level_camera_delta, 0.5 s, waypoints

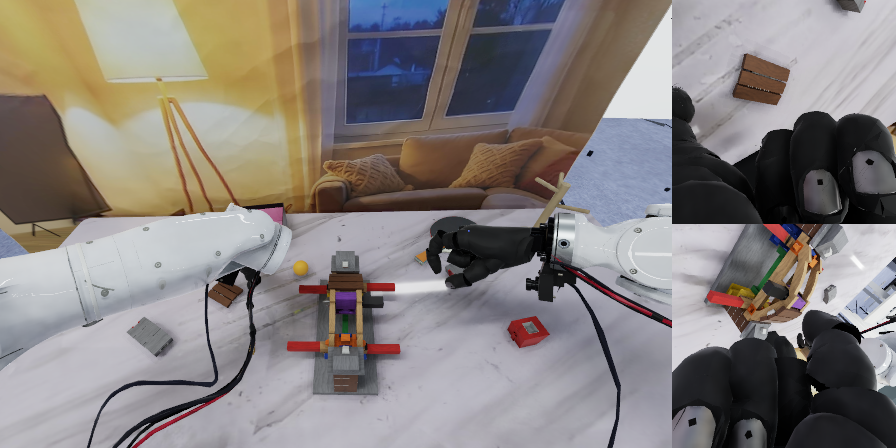R 166 384 278, -66 65 -37, 27 -26 -93, 20, tips -53 -115 189, -42 -143 198, -50 -116 104, -25 -109 113, -14 -106 107. L -238 513 381, -21 97 -15, -60 -1 80, 78, tips -48 92 213, -34 185 219, -23 116 122, -2 109 119, 11 106 112. Camera 619, -1 69 72, 100 2 0

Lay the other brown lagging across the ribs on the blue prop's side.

R500500500500500500502t501500500i500501500m500500500l500500500 L458533508500455500503t500500500i500500500l500500500
